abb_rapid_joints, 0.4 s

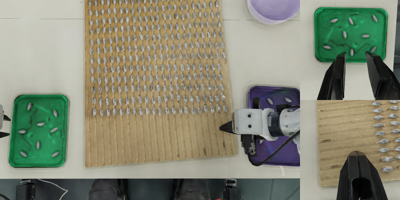R joints -23 -64 18 1 21 4 76, 237 -164 49, 0 70 -71, 100 -1 0, 0. L joints -28 94 -27 20 -31 -15 -88, 224 299 107, 0 -46 -89, -100 -2 1, 24. Camera 146 12 721, 22 -1 -98, 2 -100 1
T_ROB_R: MoveAbsJ [-22.9,-64.2,18.2,1.4,20.6,3.9,76.2], vmax, fine, tool0;
T_ROB_R: g_MoveTo 0.0;
T_ROB_L: MoveAbsJ [-27.9,93.5,-26.6,19.7,-30.5,-14.7,-87.7], vmax, fine, tool0;
T_ROB_L: g_MoveTo 24.3;

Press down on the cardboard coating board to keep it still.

T_ROB_R: MoveAbsJ [-23.5,-65.6,19.9,2.0,23.0,3.1,75.1], vmax, fine, tool0;
T_ROB_L: MoveAbsJ [-31.8,96.5,-34.9,20.2,-32.2,-17.2,-85.6], vmax, fine, tool0;
